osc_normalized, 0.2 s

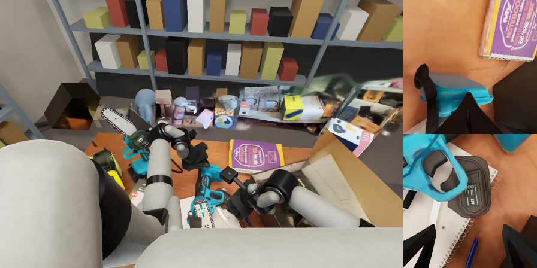R 365 -55 65, 28 28 -92, 72 -70 0, 70. L 503 34 88, 14 -61 -78, 7 -78 62, 0. Base. Camera 62 62 702, 70 0 -72, 0 -100 0

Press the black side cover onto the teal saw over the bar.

[0.026, -0.003, -0.076, -0.025, 0.003, -0.024, -0.56, 0.004, -0.003, 0.000, 0.000, 0.000, 0.000, 1.00, 0.000, 0.000, 0.000]
